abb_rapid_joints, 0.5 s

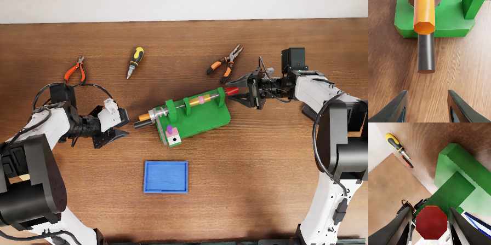R joints -1 125 80 -25 -63 61, 443 -108 84, 17 88 -43, -68 -21 -70, 37. L joints 13 109 60 -36 44 83, 344 207 52, 20 -67 -72, -96 -29 1, 37. Camera 39 34 883, 36 0 -93, -2 -100 -1
T_ROB_R: MoveAbsJ [-0.9,124.9,79.9,-25.2,-62.9,60.5], vmax, fine, tool0;
T_ROB_R: g_MoveTo 36.8;
T_ROB_L: MoveAbsJ [12.5,109.2,60.0,-36.2,43.8,83.2], vmax, fine, tool0;
T_ROB_L: g_MoveTo 37.2;

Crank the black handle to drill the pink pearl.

T_ROB_R: g_MoveTo 37.6;
T_ROB_L: MoveAbsJ [12.5,109.0,60.3,-36.3,44.9,83.5], vmax, fine, tool0;
T_ROB_L: g_MoveTo 37.0;
